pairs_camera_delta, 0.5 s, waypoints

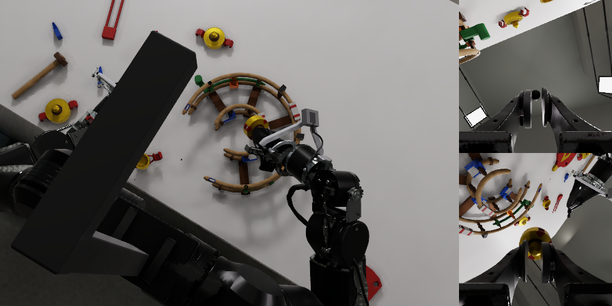R 59 -32 983, -46 -50 73, -78 -16 -61, 16. L -161 -168 1101, 61 -76 21, -73 -65 -20, 12. Camera 1193, 0 -21 -98

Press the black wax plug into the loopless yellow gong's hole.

R: position x=-31 y=-21 z=+2 rotation rx=+2.7 ry=-5.5 rz=-4.4 grip=-16 | L: position x=+66 y=+30 z=-34 rotation rx=+31.6 ry=+6.2 rz=+18.5 grip=-12
